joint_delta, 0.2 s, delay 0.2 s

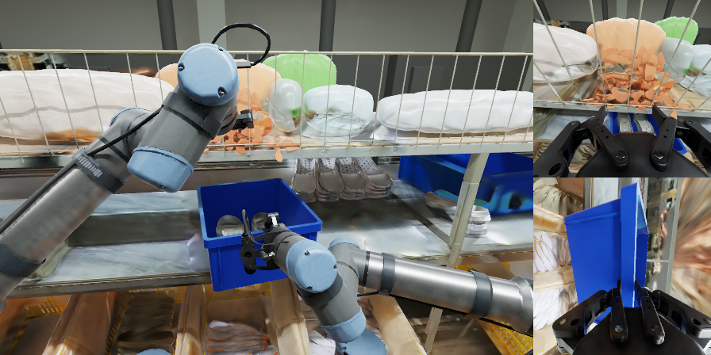R joints 152 -140 139 -144 -138 -63, 184 -45 172, 92 13 -38, 37 6 93, 27. L joints -147 -54 -90 -75 140 -37, 205 64 452, 91 1 -41, 3 -100 5, 88. Camera -456 39 586, 92 -12 -36, -13 -99 0

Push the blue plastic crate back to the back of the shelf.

R501500504490499499473
